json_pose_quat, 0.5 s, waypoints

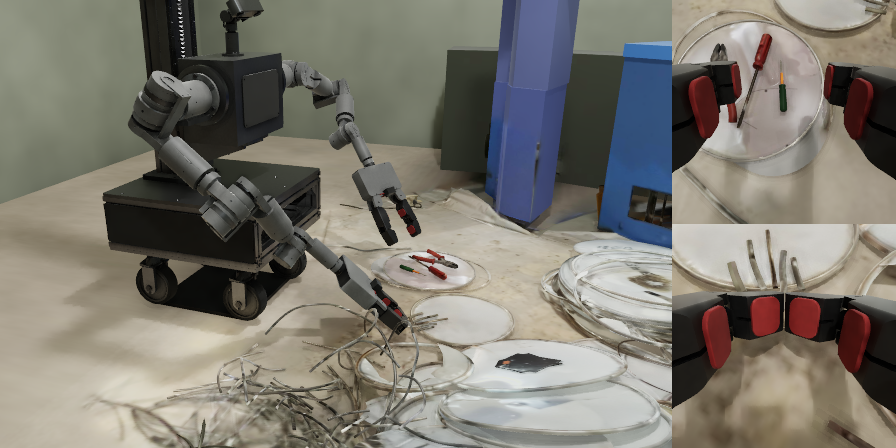R 582 -54 16, 64 32 -70, 44 -90 0, 1. L 467 360 146, 55 -28 -79, -49 -87 -3, 106. Camera 941 -1677 952, -32 88 -34, 94 34 0
{"right": {"position": [0.582, -0.054, 0.016], "rotation": [0.089, -0.899, -0.208, -0.375], "gripper": 0.001}, "left": {"position": [0.467, 0.360, 0.146], "rotation": [0.071, 0.913, -0.245, 0.317], "gripper": 0.106}}

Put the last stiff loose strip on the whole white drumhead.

{"right": {"position": [0.623, -0.027, 0.015], "rotation": [0.094, -0.897, -0.209, -0.378], "gripper": 0.000}, "left": {"position": [0.467, 0.354, 0.148], "rotation": [0.069, 0.912, -0.246, 0.322]}}
